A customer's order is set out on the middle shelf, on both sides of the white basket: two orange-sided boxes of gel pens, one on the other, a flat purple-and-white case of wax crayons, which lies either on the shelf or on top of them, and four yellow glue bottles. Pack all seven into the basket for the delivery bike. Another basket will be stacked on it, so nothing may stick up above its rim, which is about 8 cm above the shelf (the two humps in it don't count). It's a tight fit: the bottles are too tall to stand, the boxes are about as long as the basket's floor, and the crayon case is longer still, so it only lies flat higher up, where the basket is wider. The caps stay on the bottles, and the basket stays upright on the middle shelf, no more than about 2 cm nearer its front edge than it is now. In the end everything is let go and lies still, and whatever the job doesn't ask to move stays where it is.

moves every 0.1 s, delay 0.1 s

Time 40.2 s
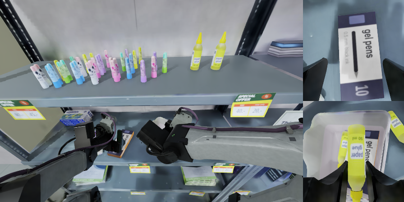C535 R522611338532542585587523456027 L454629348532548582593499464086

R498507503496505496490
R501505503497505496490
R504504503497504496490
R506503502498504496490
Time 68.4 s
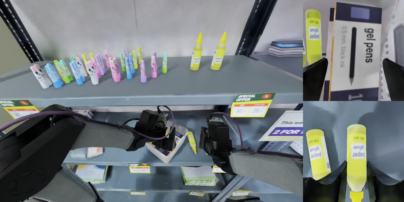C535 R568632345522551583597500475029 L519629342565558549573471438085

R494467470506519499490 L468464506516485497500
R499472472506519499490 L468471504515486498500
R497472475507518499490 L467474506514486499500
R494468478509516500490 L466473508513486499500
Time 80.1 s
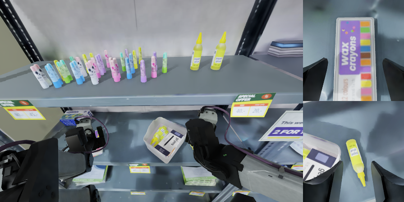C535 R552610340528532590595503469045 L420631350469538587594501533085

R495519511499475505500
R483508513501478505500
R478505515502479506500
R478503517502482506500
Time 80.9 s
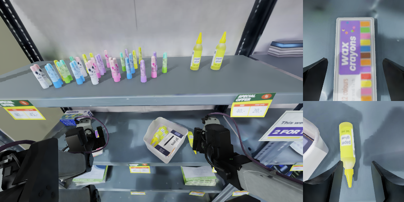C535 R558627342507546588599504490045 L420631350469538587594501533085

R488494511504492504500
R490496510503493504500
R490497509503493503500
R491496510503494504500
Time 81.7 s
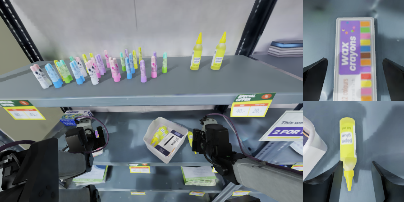C535 R558632343503551586600505493045 L420631350469538587594501533085

R491488508506495503500
R491488508506495503500
R493489507505496503500
R495492505504497502500
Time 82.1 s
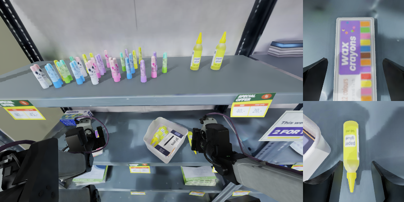C535 R557630344500548587600507496045 L420631350469538587594501533085

R497495503503499501500
R498496502
hold
hold
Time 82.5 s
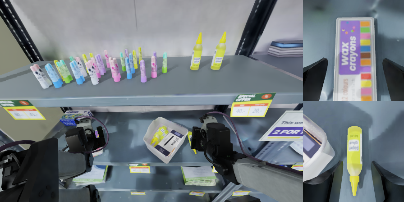C535 R556629345498546589600508498045 L420631350469538587594501533085

hold
R498501504501501503500
R496502508503502506500
R495507510502501506500
R493512509501501506500
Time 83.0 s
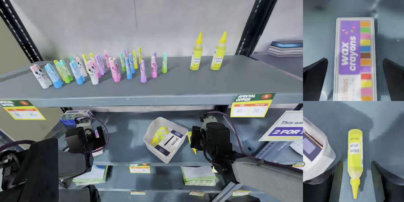C535 R555629347498544590600509498045 L420631350469538587594501533085

R494513508500500505500
R495513507499500504500
R496508505499501503500
R496508504499500503500
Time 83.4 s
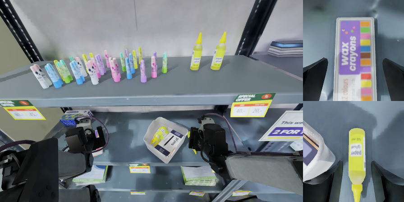C535 R555633348497546589599511498045 L420631350469538587594501533085

R497508504498501503500
R498510504497501503500
R498507503498501503500
R498505504499500502500
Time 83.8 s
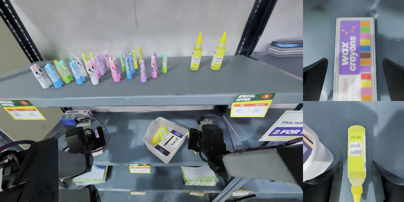C535 R554636349497548588599511497045 L420631350469538587594501533085

R498505504499499501500
R498508504497499499500
R499507503497499499500
R499504504
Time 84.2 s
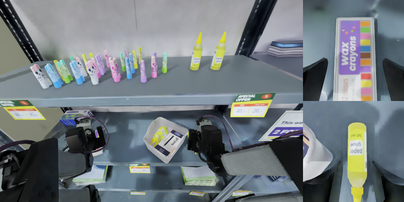C535 R554639349496550587599511498045 L420631350469538587594501533085

R499500505
R499500505
R499500505
R499500505
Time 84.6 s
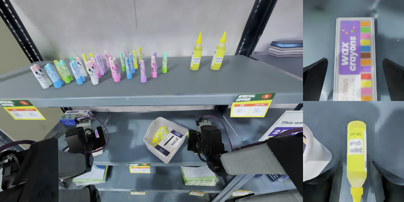C535 R554639349496550586599511498045 L420631350469538587594501533085

R499500503
hold
hold
hold
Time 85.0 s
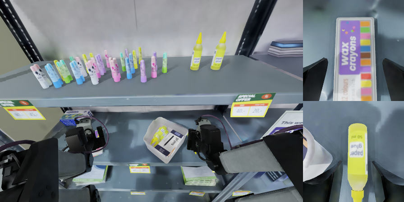C535 R554639350496550586599511498045 L420631350469538587594501533085

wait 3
R501501499500500500474
R501501499500500500474
R501501499500500500484
R501501499500500500490
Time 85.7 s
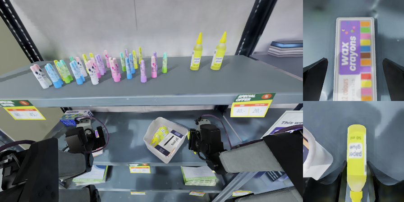C535 R554639350496550586599511499029 L420631350469538587594501533085

R501501499500500500490
R500501499500500500490
R502500493497501499490
R504498487494501499490
R514498475491506497490
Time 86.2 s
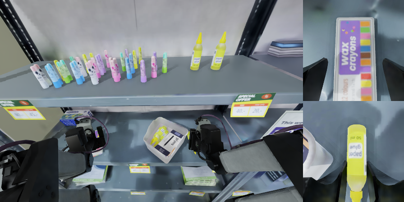C535 R554639350496550586599511499029 L420631350469538587594501533085

R524498466490511496490
R522500472491510496490
R523488474496515495490
R521476474501519495490
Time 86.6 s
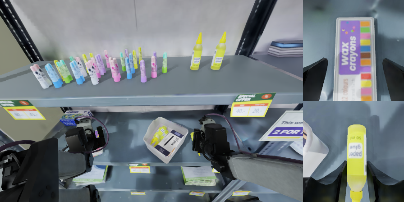C535 R558635344501554584599508494029 L420631350469538587594501533085

R514460475507522495490
R507453477510522496490
R502458477509522497490
R502461477509524499490
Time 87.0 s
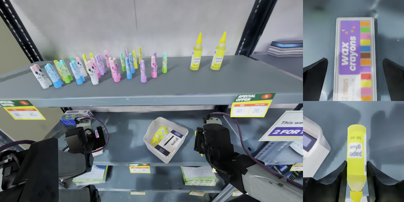C535 R557623339513546588598506483029 L420631350469538587594501533085

R496465479509523500490
R492466481509522500490
R487470486509519501490
R484475489509518501490
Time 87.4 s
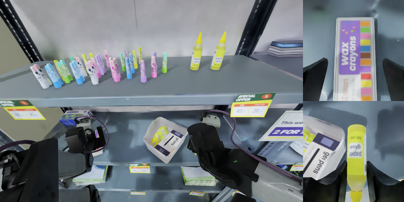C535 R548611334520539590596510475029 L420631350469538587594501533085

R494484492508516500490
R491487494507514500490
R487488496507513500490
R478492500504513500490
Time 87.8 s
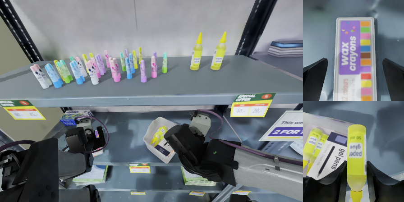C535 R539609332526537589594511467029 L420631350469538587594501533085

R473497502502512499490
R490499500502511498490
R494501503499512497490
R496503505497513496490
